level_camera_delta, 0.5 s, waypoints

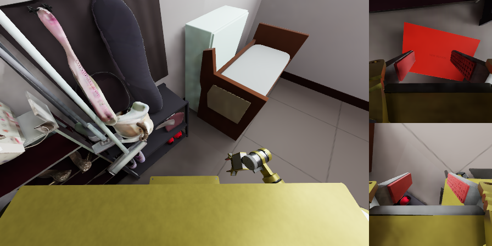R 295 884 237, -16 98 13, -2 13 -99, 70. L -544 1025 -63, -9 99 11, 75 0 66, 71. Base. Camera 596, 0 83 55, 100 0 0

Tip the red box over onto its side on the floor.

R500500500500500500502 L447591580502501502501 B500500500
